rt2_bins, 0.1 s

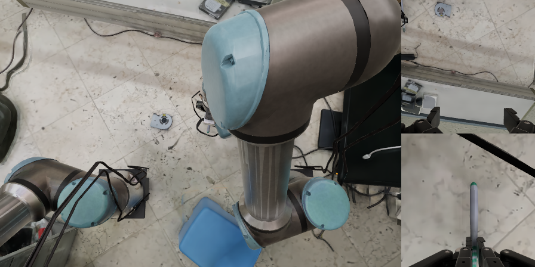R 321 -30 51, 0 0 -100, 20 98 0, 10. L 379 338 632, 50 0 -87, 1 100 0, 88. Camera 75 2 941, 17 2 -99, 0 -100 -2

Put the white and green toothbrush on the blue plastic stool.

0 126 130 129 128 128 133 254 128 128 128 128 128 128 0
